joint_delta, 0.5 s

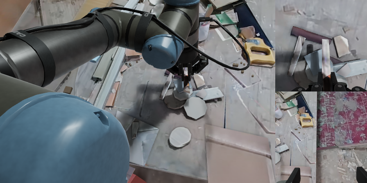R joints -72 -54 -111 -78 84 15, 372 -321 430, 47 2 -88, 1 -100 -2, 88. L joints -98 -106 -109 -58 85 -18, 503 41 96, -2 -9 -100, 17 -98 8, 15. Camera 77 -2 767, 44 23 -86, 25 -96 -13

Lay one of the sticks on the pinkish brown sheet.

L461512489504503461490
